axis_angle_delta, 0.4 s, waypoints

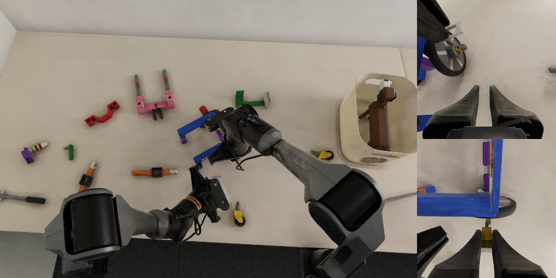R 269 -62 92, 1 -4 -100, 54 -84 4, 11. L 200 -16 39, 63 -44 -64, -77 -43 -47, 12. Camera -3 0 878, 37 2 -93, 6 -100 0

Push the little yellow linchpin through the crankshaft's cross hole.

right position: 0.1 0.2 0.0; rotation: -0.54 -0.80 -0.26 1.2; gripper: 0.0
left position: 0.0 0.0 0.0; gripper: 1.2
